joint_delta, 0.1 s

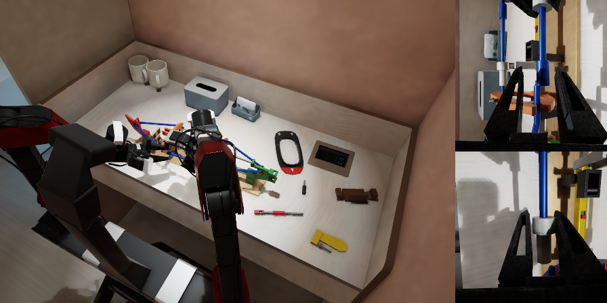R joints 42 120 -94 37 19 -53, 297 10 97, 14 53 -83, 97 11 23, 19. L joints -46 95 -21 -51 1 64, 277 83 104, 73 -57 -38, -50 -5 -87, 26. Camera -192 -428 854, 57 35 -74, 52 -85 0

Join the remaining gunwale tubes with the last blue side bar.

R493500501494491503481 L500500500500500500499
